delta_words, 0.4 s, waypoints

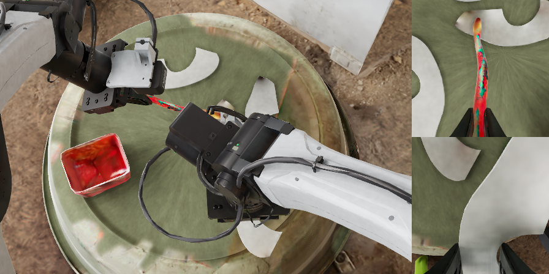R 27 775 179, -1 100 3, 100 1 5, 31. L -123 791 352, 59 81 -3, -10 4 -99, 10. Camera 1043, -3 94 34, 100 4 0

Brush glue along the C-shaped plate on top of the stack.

R right 0 tipaway 0 close 31 L left 2 up 1 away 15 tipnear 2 ccw 8 close 3
